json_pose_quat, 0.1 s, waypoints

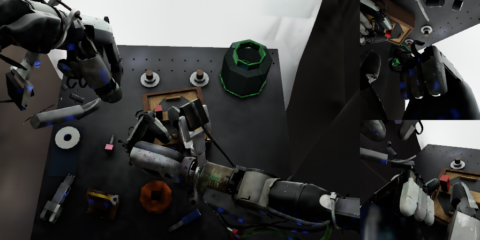R 501 16 76, 75 2 -66, 9 -99 8, 23, tips 40 95 66, 42 46 71, 23 74 2, 36 73 -13, 47 71 -29. L 500 87 173, -35 -71 -61, 84 6 -55, 23, tips 34 -96 76, 32 -45 78, 25 -73 17, 41 -70 5, 56 -67 -8. Camera 165 -14 701, 46 -1 -89, -2 -100 0
{"right": {"position": [0.501, 0.016, 0.076], "rotation": [0.017, 0.908, 0.059, 0.414], "gripper": 0.023, "thumb": [0.040, 0.095, 0.066], "index": [0.042, 0.046, 0.071], "middle": [0.023, 0.074, 0.002], "ring": [0.036, 0.073, -0.013], "little": [0.047, 0.071, -0.029]}, "left": {"position": [0.500, 0.087, 0.173], "rotation": [0.078, 0.531, 0.724, -0.433], "gripper": 0.023, "thumb": [0.034, -0.096, 0.076], "index": [0.032, -0.045, 0.078], "middle": [0.025, -0.073, 0.017], "ring": [0.041, -0.070, 0.005], "little": [0.056, -0.067, -0.008]}}

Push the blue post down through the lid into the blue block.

{"right": {"position": [0.500, 0.018, 0.082], "rotation": [0.019, 0.909, 0.061, 0.411], "gripper": 0.028, "thumb": [0.040, 0.094, 0.066], "index": [0.042, 0.047, 0.071]}, "left": {"position": [0.500, 0.087, 0.172], "gripper": 0.027}}
